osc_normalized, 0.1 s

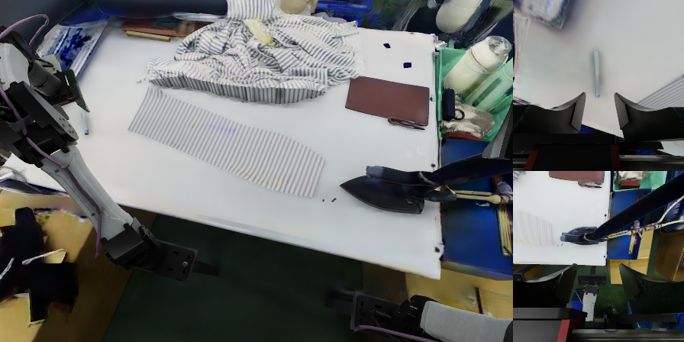R 281 -340 311, 48 2 -88, 3 -100 -1, 87. L 335 682 60, 20 16 -97, 59 -81 -1, 60. Camera 2 -3 704, 37 14 -92, 24 -97 -5

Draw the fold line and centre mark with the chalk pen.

[0.000, 0.000, 0.000, 0.000, 0.000, 0.000, -1.00, 0.000, 0.000, 0.000, 0.000, 0.000, 0.000, -0.35]
